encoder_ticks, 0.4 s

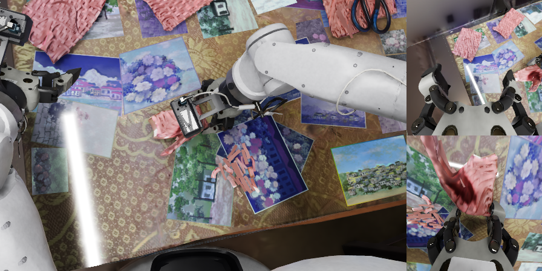R joints -3 -85 -30 -60 -31 -43 22, 403 63 22, -14 39 -91, 93 37 1, 60. L joints 84 -84 -117 -117 62 -33 -70, 450 351 188, 76 -20 -61, -25 -97 1, 121. Camera 160 210 864, 23 -17 -96, -5 -98 17
2013,1081,1711,1360,1695,1560,2295,60,3004,1089,720,718,2749,1675,1246,121

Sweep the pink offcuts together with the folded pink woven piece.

2019,1067,1682,1370,1712,1567,2278,55,3004,1089,720,718,2749,1675,1246,121
